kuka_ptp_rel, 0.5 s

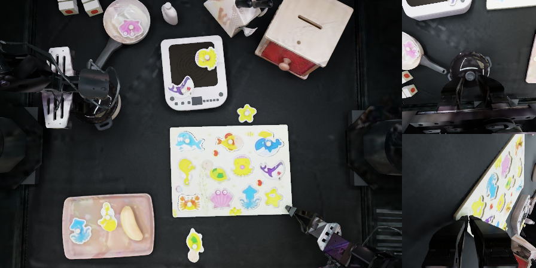R joints 66 12 50 -62 56 60, -152 -228 24, 39 63 -67, 36 57 74, 0. L joints 30 -20 52 -10 45 39, 106 240 93, 1 -24 -97, -100 1 -1, 22. Camera -12 3 677, 7 -2 -100, 1 -100 2

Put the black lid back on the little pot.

R: PTP_REL {A1 0.01, A2 -0.06, A3 0.12, A4 -0.02, A5 -0.02, A6 0.06}
L: PTP_REL {A1 -0.06, A2 0.62, A3 0.43, A4 -0.19, A5 -1.06, A6 0.22}
L: GRIP(0.0)
